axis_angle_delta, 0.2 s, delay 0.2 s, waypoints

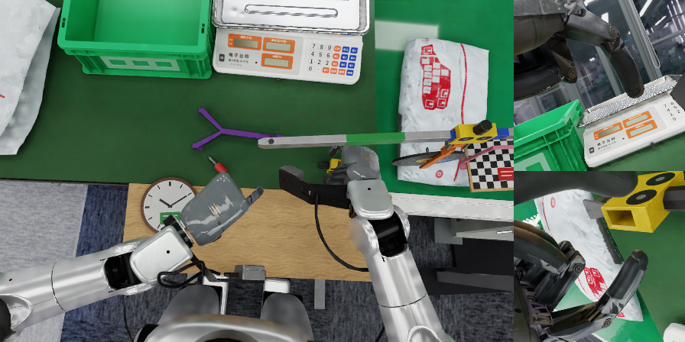R 404 -155 86, 1 1 -100, 98 -22 1, 39, tips 70 131 112, 68 149 132, 26 100 80, 22 99 84, 8 124 87. L 305 10 163, 54 -28 -79, -52 63 -58, 68, tips 47 -113 134, 25 -157 151, -11 -109 87, -17 -112 85, -26 -133 88. Camera 209 -22 908, 20 2 -98, 9 -100 0

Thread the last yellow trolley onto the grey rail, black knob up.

right position: 0.1 0.3 -0.4; rotation: -0.24 -0.17 0.96 0.6; gripper: 4.4; thumb: 0.0 0.0 0.0; index: 0.0 0.0 0.0; ring: 0.0 0.0 0.0
left position: 0.1 0.0 0.1; rotation: -0.54 -0.65 0.53 0.5; gripper: 7.0; thumb: 0.0 -0.1 -0.1; index: 0.0 0.0 0.0
